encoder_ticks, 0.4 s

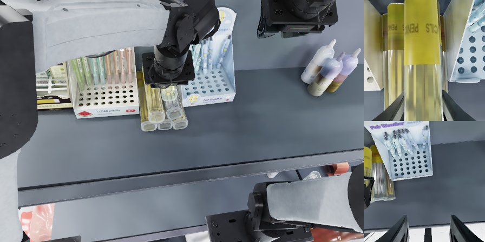R joints -6 73 90 -81 -1 -2, 265 -253 283, 45 -3 -89, -7 -100 -1, 43. L joints -49 114 94 -52 -17 -48, 332 -78 106, 42 -2 -91, 1 -100 3, 33. Camera -85 -10 546, 55 -16 -82, -17 -98 8
1980,2873,3074,1130,2033,2030,43,1485,3342,3115,1455,1849,1507,33

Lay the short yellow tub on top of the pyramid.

1980,2873,3074,1129,2032,2029,42,1489,3363,3090,1508,1799,1522,0
